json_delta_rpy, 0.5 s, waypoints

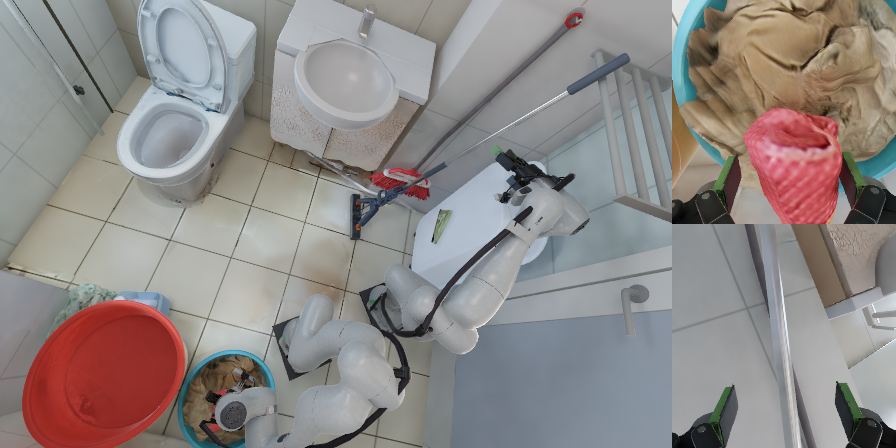R 318 -515 865, 95 -4 -31, 15 93 34, 88. L -118 566 226, 2 14 -99, -73 -67 -11, 87. Camera 27 414 1599, 26 -34 -90, -37 -90 24

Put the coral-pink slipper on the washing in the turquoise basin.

{"right": {"position": {"x": 0.0, "y": 0.1, "z": 0.1}}, "left": {"position": {"x": -3.7, "y": 7.4, "z": 36.7}, "rotation": {"roll": 0.7, "pitch": -0.6, "yaw": -0.1}}}
